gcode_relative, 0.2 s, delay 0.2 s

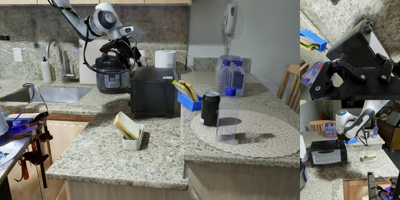R 588 323 255, 43 -8 -90, -58 74 -34, 86. Camera 516 -901 512, 12 94 -33, 99 -12 0

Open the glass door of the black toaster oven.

G91 G1 X-8.6 Y25.4 Z-5.4 A-5.2 B-1.9 C4.0 S85.6
